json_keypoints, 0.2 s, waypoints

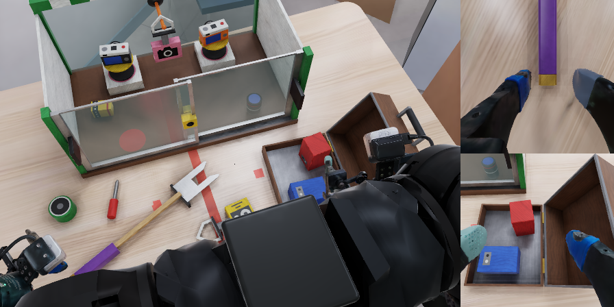R 197 -240 159, 85 -9 -51, -11 -99 1, 78. L 195 271 49, 23 -54 -81, -92 -40 1, 37. Camera -51 66 787, 45 -16 -88, -34 -94 0
{"right": {"points": [94.8, -229.1, 220.9, 202.3, -191.6, 158.9, 191.9, -289.3, 159.6]}, "left": {"points": [167.6, 336.1, 146.1, 168.8, 259.6, 49.3, 221.5, 282.5, 48.9]}}

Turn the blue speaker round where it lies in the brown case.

{"right": {"points": [80.4, -205.4, 179.3, 192.1, -167.5, 125.4, 182.0, -265.4, 125.5]}, "left": {"points": [167.6, 336.2, 146.0, 168.2, 259.4, 49.2, 222.0, 282.7, 48.8]}}
